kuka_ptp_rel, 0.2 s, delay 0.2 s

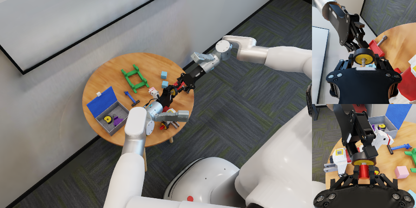R joints 52 43 -64 -73 41 3 54, 481 -74 142, 13 88 -47, 99 -15 0, 15. L joints -62 38 92 -78 16 -28 -3, 484 -36 143, 26 -90 -35, -36 25 -90, 43. Camera 134 358 932, 38 -33 -86, -64 -77 0

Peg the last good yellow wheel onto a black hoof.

R: PTP_REL {A1 0.05, A2 0.06, A3 -0.02, A4 -0.17, A5 -0.03, A6 0.00, A7 -0.10}
R: GRIP(0.0)
L: PTP_REL {A1 -0.04, A2 0.00, A3 0.09, A4 0.00, A5 -0.02, A6 0.01, A7 0.01}
L: GRIP(54.9)
